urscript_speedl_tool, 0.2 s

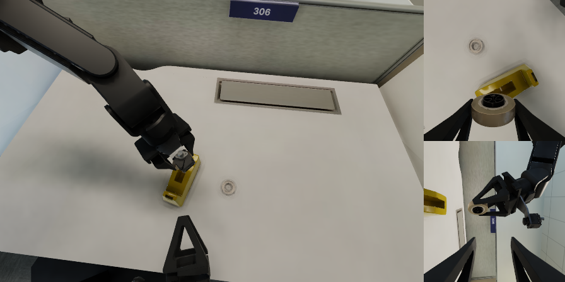R -44 353 8, -17 -7 98, 1 -100 -7, 43. L -64 376 142, 32 92 -20, -74 11 -66, 47. Camera 549, 2 89 45, 100 -2 0

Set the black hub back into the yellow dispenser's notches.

speedl(in_tool([0.000, 0.000, 0.000, 0.00, 0.00, 0.00]), a=5) # right
rq_move(142) # right
speedl(in_tool([-0.046, -0.004, 0.060, 0.36, -0.08, -0.60]), a=5) # left
rq_move(148) # left
